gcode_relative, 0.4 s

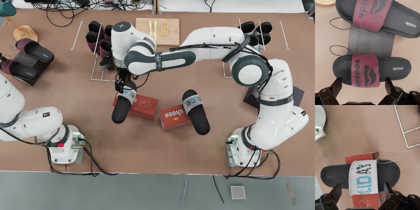R 233 160 232, -26 10 -96, 90 -34 -28, 85. L 413 912 185, -8 -26 -96, -25 -93 28, 89. Camera -167 -11 1108, 33 0 -95, 1 -100 1

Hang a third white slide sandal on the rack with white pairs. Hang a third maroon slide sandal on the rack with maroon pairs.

T1 G91 G1 X-5.8 Y1.3 Z-15.2 A0.3 B0.2 C-0.9 S85.5
T2 G91 G1 X0.8 Y-4.6 Z-13.7 A0.0 B0.0 C0.0 S89.6
